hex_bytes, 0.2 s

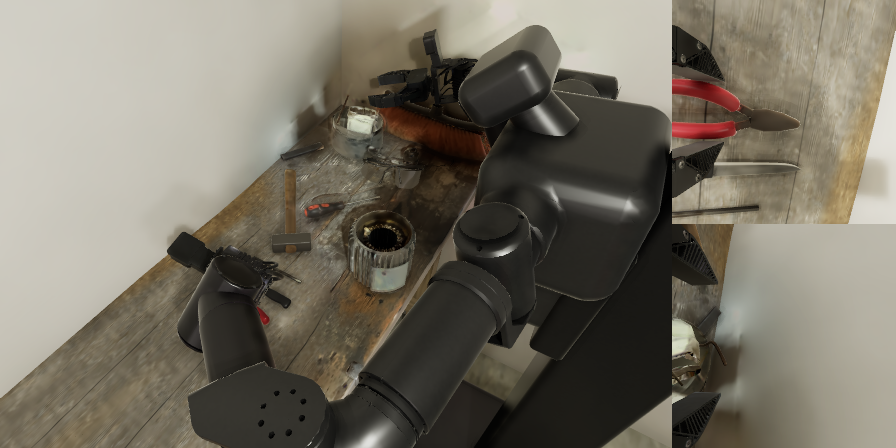R 82 601 1069, -92 28 27, 29 1 96, 103. L -221 773 505, -27 91 32, 46 -17 87, 62. Camera 816, -1 72 69, 100 1 0

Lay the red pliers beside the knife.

8008008008008008000007D97F2868800800800CC0
